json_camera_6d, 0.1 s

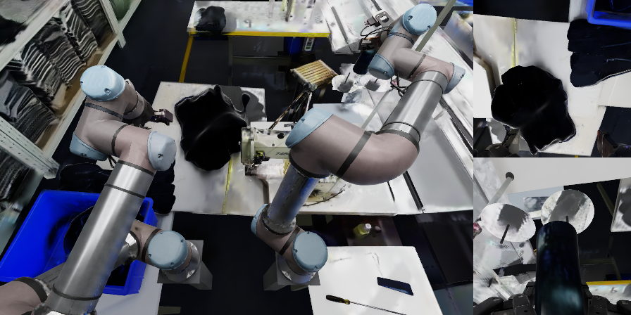R 537 -433 918, 13 -19 97, -98 -15 10, 53. L -279 -119 777, 1 11 99, -100 1 1, 87. Camera 1097, 0 -55 -83
{"right": {"position": [0.537, -0.433, 0.918], "rotation": [-0.126, 0.970, 0.206, -0.984, -0.149, 0.101], "gripper": 0.053}, "left": {"position": [-0.279, -0.119, 0.777], "rotation": [0.011, 0.994, -0.109, -1.000, 0.011, 0.006], "gripper": 0.087}}

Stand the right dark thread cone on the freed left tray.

{"right": {"position": [0.487, -0.412, 0.945], "rotation": [-0.126, 0.970, 0.207, -0.983, -0.150, 0.102], "gripper": 0.012}, "left": {"position": [-0.279, -0.119, 0.777], "rotation": [0.011, 0.994, -0.109, -1.000, 0.011, 0.006], "gripper": 0.087}}
